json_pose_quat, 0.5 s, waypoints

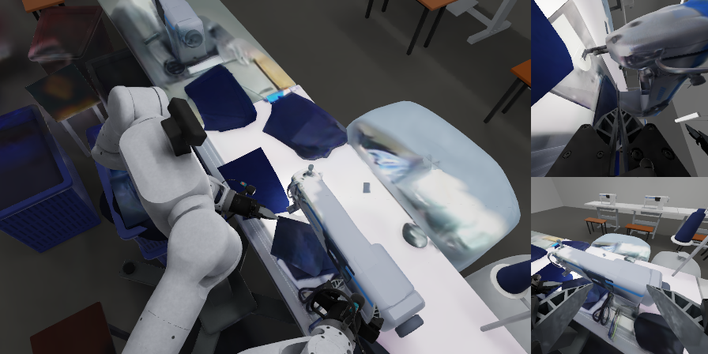R 250 -400 347, 75 31 -59, 38 -92 0, 82. L 251 -47 78, 66 -72 -21, 5 -25 97, 1. Camera -29 -472 1180, 26 45 -85, 87 -49 0
{"right": {"position": [0.250, -0.400, 0.347], "rotation": [0.090, -0.874, -0.172, -0.445], "gripper": 0.082}, "left": {"position": [0.251, -0.047, 0.078], "rotation": [0.567, 0.743, 0.235, 0.267], "gripper": 0.001}}

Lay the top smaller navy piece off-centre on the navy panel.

{"left": {"position": [0.202, 0.032, 0.079], "rotation": [0.561, 0.748, 0.244, 0.257], "gripper": 0.000}}
